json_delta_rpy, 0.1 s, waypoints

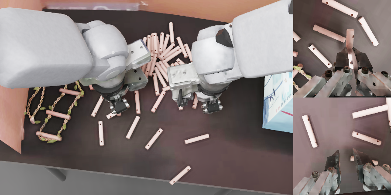R 415 -142 54, 1 -5 -100, 100 9 0, 23. L 427 66 53, -4 -4 -100, -92 -38 5, 8. Camera 105 27 1014, 34 -3 -94, -10 -100 0

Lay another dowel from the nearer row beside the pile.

{"right": {"position": {"x": -37.0, "y": 7.6, "z": -8.0}, "rotation": {"roll": 1.6, "pitch": 0.2, "yaw": 2.8}, "grip": 0.27}, "left": {"position": {"x": 48.8, "y": -18.3, "z": -6.5}, "rotation": {"roll": 0.5, "pitch": -2.6, "yaw": -16.6}, "grip": 0.00}}
